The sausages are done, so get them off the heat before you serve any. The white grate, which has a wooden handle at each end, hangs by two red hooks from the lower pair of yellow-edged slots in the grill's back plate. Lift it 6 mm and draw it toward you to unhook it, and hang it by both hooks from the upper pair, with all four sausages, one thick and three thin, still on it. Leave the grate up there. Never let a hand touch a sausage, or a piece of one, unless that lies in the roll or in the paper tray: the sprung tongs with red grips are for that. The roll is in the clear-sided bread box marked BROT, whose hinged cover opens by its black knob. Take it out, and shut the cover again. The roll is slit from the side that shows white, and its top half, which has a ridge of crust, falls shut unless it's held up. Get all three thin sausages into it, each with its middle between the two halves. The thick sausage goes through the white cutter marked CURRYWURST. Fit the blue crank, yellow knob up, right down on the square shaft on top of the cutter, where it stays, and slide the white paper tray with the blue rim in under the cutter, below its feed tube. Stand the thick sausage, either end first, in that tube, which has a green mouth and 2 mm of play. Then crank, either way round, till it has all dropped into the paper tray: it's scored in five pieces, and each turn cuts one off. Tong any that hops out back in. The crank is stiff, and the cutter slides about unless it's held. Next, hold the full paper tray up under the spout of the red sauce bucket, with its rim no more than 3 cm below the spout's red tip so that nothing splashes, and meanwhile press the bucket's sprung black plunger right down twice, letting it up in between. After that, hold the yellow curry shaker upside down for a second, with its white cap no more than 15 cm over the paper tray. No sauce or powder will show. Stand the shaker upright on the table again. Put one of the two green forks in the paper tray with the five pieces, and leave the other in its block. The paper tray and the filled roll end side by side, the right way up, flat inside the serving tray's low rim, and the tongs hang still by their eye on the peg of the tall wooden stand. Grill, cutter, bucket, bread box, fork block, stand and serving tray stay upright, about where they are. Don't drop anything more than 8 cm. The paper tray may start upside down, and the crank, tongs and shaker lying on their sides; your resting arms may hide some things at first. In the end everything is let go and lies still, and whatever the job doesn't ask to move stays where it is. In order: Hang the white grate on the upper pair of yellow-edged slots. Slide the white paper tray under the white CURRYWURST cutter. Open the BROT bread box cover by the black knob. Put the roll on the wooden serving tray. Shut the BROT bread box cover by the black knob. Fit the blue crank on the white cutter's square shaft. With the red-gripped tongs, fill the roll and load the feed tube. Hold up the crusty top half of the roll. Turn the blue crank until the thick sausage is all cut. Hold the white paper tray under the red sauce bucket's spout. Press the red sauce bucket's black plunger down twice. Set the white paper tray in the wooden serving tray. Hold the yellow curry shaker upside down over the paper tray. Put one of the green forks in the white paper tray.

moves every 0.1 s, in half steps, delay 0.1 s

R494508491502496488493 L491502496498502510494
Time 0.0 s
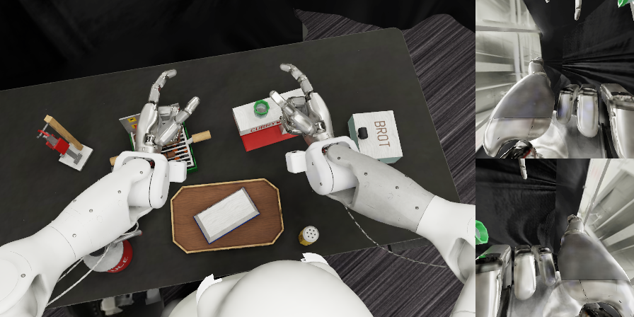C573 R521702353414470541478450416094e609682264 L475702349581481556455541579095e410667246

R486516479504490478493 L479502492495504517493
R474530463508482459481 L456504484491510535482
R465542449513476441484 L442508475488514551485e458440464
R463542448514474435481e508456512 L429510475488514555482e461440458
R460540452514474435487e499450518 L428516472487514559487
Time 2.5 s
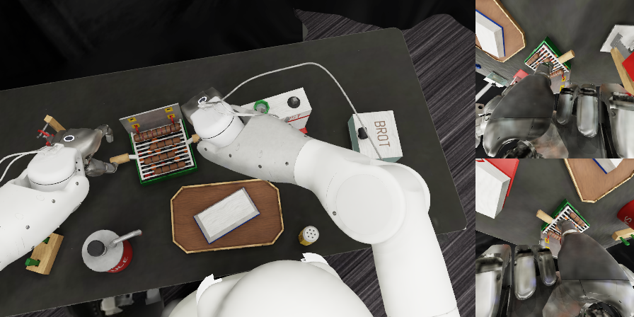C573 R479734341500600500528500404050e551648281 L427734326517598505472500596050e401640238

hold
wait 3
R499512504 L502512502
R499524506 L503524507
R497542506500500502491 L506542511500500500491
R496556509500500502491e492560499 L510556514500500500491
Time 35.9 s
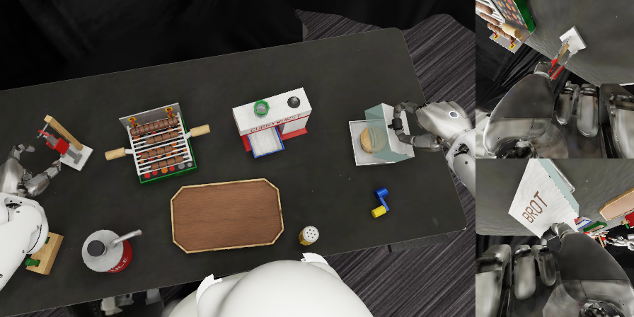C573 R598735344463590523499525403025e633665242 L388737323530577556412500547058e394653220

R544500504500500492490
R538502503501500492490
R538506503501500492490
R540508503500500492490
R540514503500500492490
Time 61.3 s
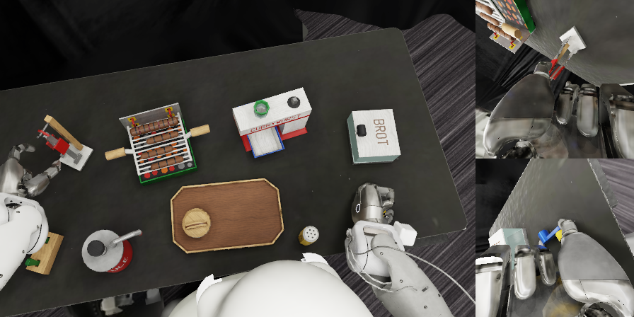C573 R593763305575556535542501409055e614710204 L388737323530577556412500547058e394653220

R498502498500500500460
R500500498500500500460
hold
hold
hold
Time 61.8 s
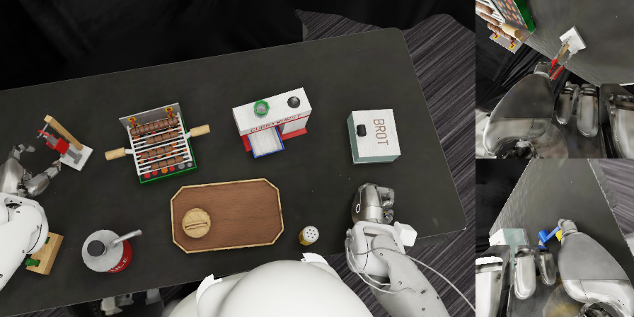C573 R593763304575556535542501409055e613711202 L388737323530577556412500547058e394653220

hold
R500488500
R500476500
R502464500e490506488
R500456500e486508485
R498470500
R502480500
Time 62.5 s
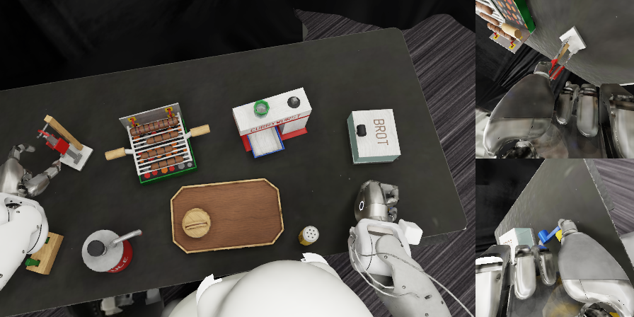C573 R593755304575556535542501409055e612711200 L388737323530577556412500547058e394653220

R502490500
Re493506497
Re491506494
hold
hold
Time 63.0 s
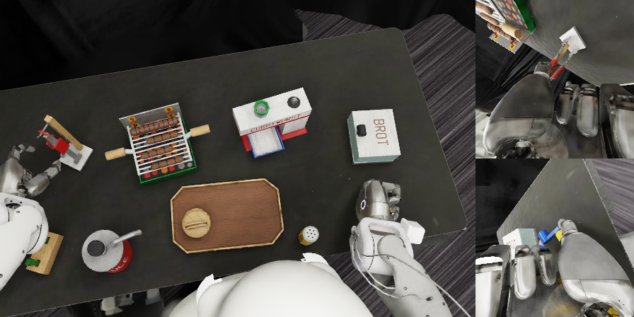C573 R593753305575556535542501409055e612711200 L388737323530577556412500547058e394653220

hold
R498482502506498489490
R495466505513494476490
R492438513522490457490
R489414516531486441490
R487406516533484435490
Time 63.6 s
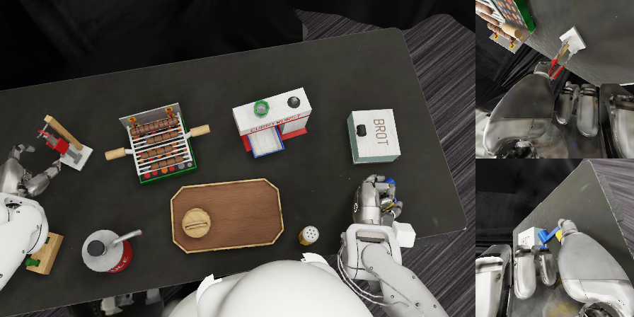C573 R592743306584530546548501412055e614710203 L388737323530577556412500547058e394653220

R487406516533484435490e504498511
R487408516534486435490e493506497
R479414514534486437490
R473420515534484437490
R467426514534484435490e492508500
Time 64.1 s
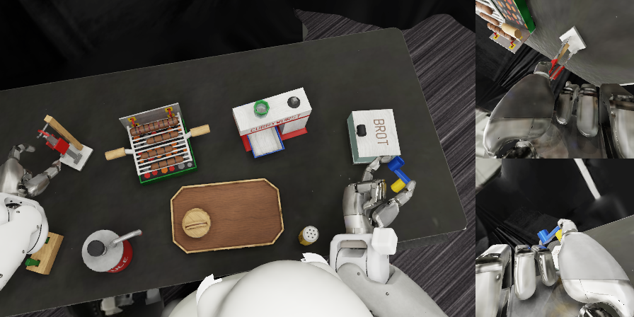C573 R587718311573460556560495420055e617708208 L388737323530577556412500547058e394653220

R457434514536486436490e478518498
R446444514536488438490
R436450515538486438490
R428456513540486436490
R420464514540486438490e475518538
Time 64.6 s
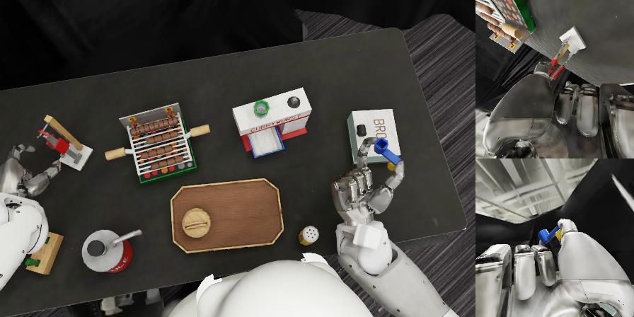C573 R573702315523411539564484425055e614711213 L388737323530577556412500547058e394653220

R414470514540486438490e472518544
R415480517542488439490
R419486519542490441490
R430496524540490440490
R442502528542490439490
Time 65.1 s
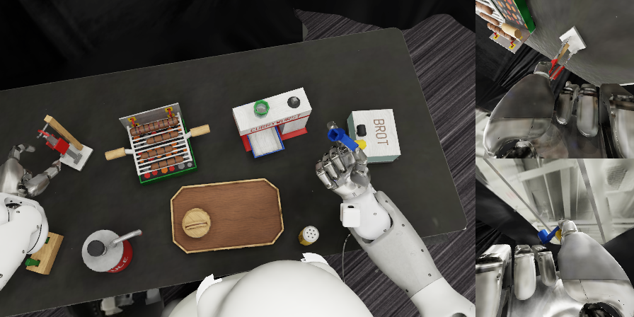C573 R551696319463407501560476424055e608713227 L388737323530577556412500547058e394653220

R453508534542492437490
R461512535542492439490e498466577
R473518538542494439490e498458577
R480522541542496439490
R485528546542496439490
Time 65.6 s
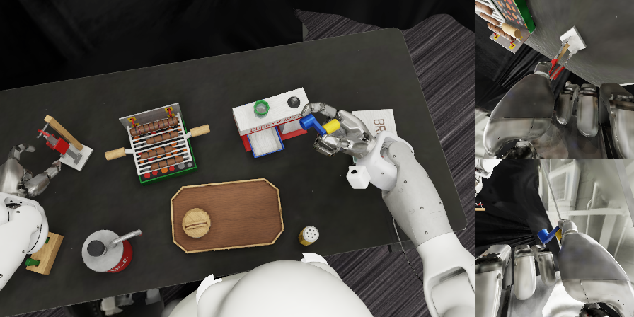C573 R540700329419452466550473418055e606705246 L388737323530577556412500547058e394653220

R491530547542496439490
R497532550542496439490
R499536551542496439490
R501536551544496439490
R503538551544496439490e494440544
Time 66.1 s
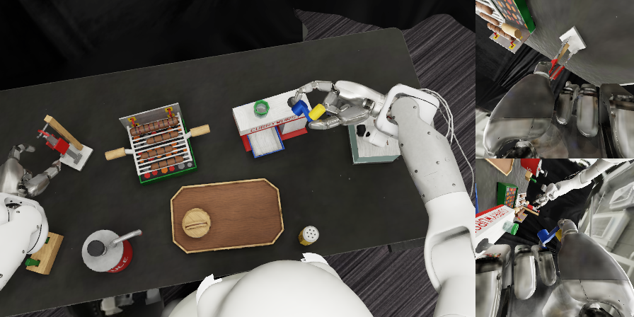C573 R539711342412522457539481410055e602693262 L388737323530577556412500547058e394653220

R501538551542498441490e496446534
R503538551544498439490
R501536541536496450490
R498534532528498460490
R499530518514500478490
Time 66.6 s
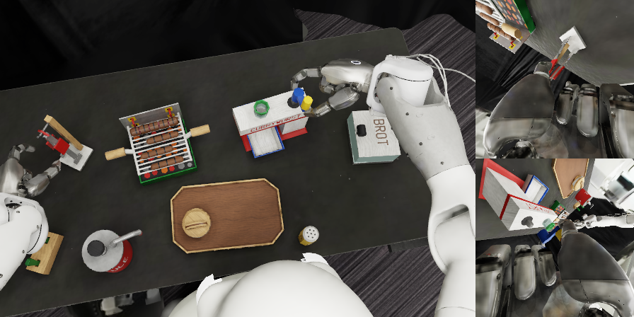C573 R539721354440576474535496406055e600682270 L388737323530577556412500547058e394653220

R497522506503498494490
R498512502
hold
hold
hold
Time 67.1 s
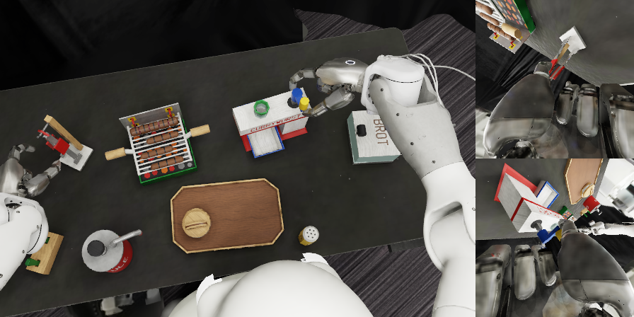C573 R539725356445580477535497406055e599681271 L388737323530577556412500547058e394653220

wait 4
R500504500502500502490
R498506500501500504490
R498508500501500506490
R498506500
R500506498
R500506500
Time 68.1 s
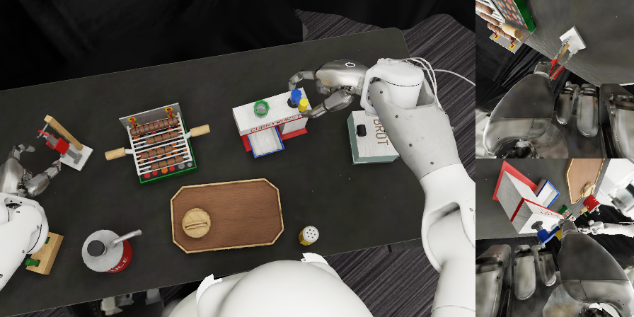C573 R539727356443579478536499407055e598683271 L388737323530577556412500547058e394653220

R500506500
R498506500
R500508500
R500508500
R500508498
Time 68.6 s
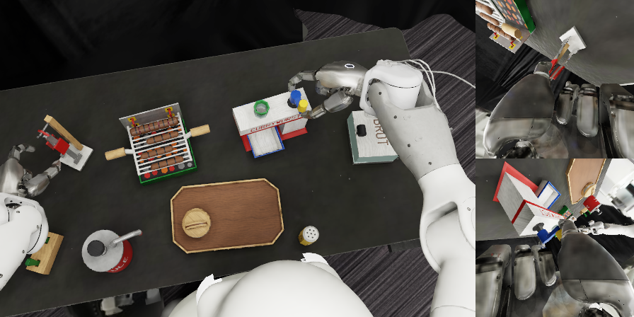C573 R539728356442579478536500407055e598683271 L388737323530577556412500547058e394653220

R500508500
R500508500
R500506500e504492503
R500508500e504490503
R502506500
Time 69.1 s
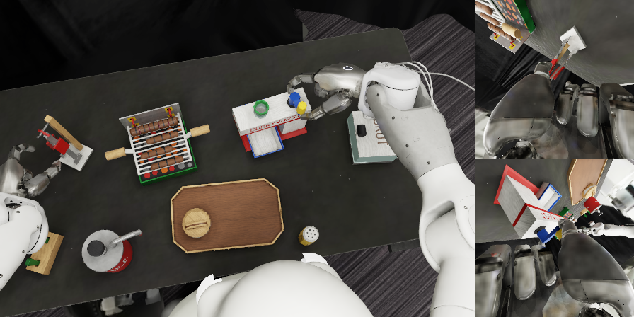C573 R539731356443579478536499407055e597683271 L388737323530577556412500547058e394653220

R500504500
R500504500
R500504500
R500506500
R500506500
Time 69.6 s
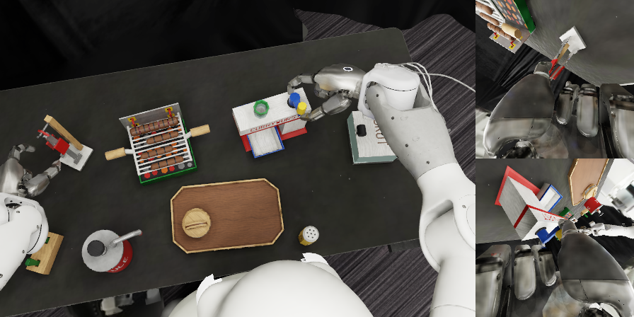C573 R539731356443579478536500407055e597682272 L388737323530577556412500547058e394653220

R500504500
R502504500
R502506500
R500500500
hold
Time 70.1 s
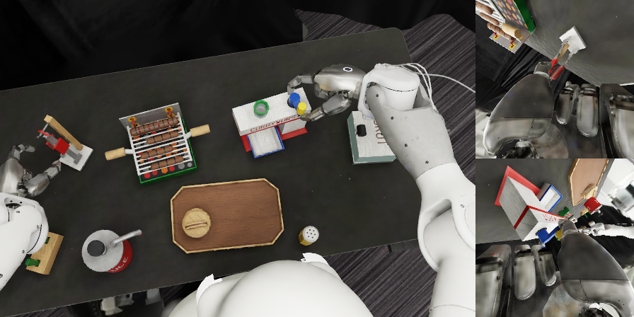C573 R539732356442578478536500407055e596682272 L388737323530577556412500547058e394653220

hold
hold
hold
L506502509500498500500
L511506516500494500500
L516510525500492500500
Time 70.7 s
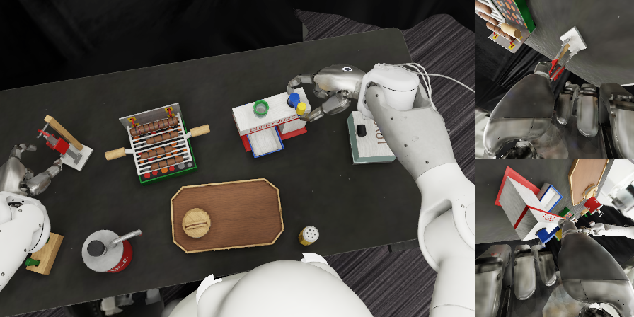C573 R539732356442579478536500407055e597682272 L389737325530577556411500546058e394654222

L518514534500492500500
L517512530
L514510523
L509508518
L508506514
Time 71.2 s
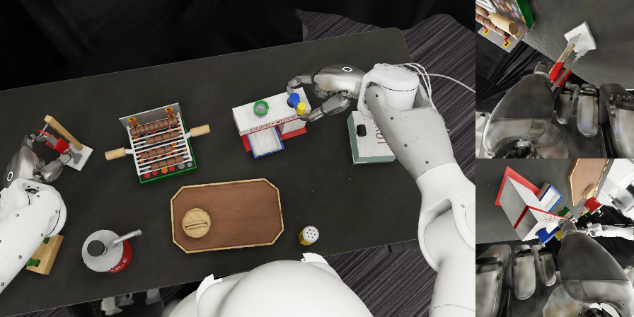C573 R539732356442579478536500407055e597682272 L393740332527577558410500543058e397657228

L503504507500500500468
L502502500500500500468
L500500500500500500489
hold
hold
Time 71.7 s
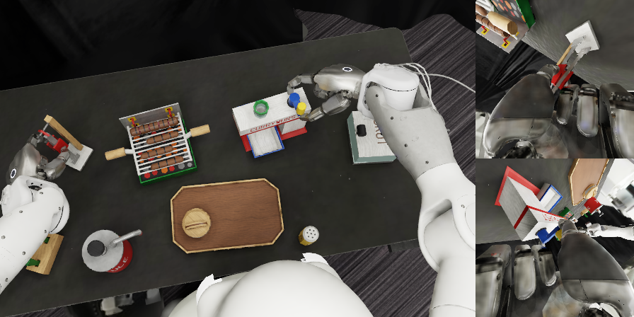C573 R539732356442579478536500407055e597682272 L394740333527577558410500543023e397657230

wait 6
L498494498
L499488496
L492488486
L488492477
R500500500500500502514 L484494466
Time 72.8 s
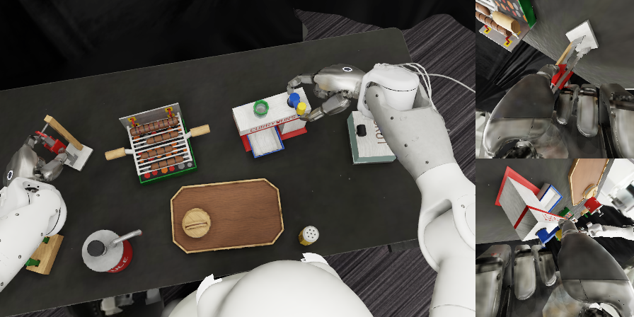C573 R539732356442579478536500407055e597682272 L393739331527577558410500543023e396656227

L479492458
R498498500500500500523 L501484441502512498500
R498498500502500500512 L525476431503526496500
R502492502502500500514 L552464440501530496500
R504486503500500500510 L577452455498532498500
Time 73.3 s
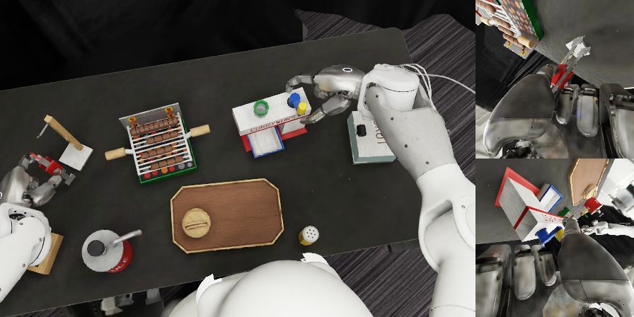C573 R539732356442579478536500407074e598682271 L396734317536576554416501554023e392650215

R510464500 L593444479492528499500
R514444499500500502500 L599440494490522500500
R498454469498502510482 L602438507489522502500
R477472439497504516482e568506454 L602440511487520504500
R472488422495506515474e569508446 L607444516491522502500
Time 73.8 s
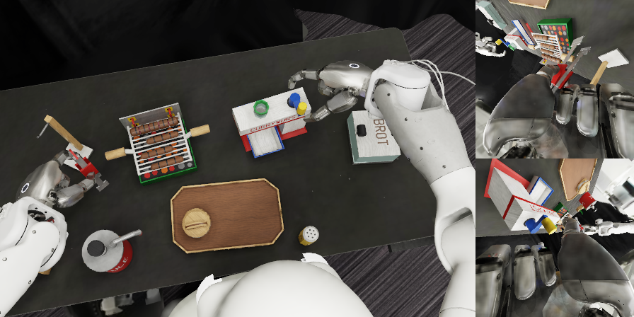C573 R538722351438575477535501406068e605681267 L423719313548580537432508573023e391645208

R465492414497506516481 L610450521494524501500
R451504405497504516479 L609472526502532500500
R437514401499504516487 L604494532509540498500
R426526405501504514491 L582514530513540494500
R421534410502504511500 L562526528517538495500
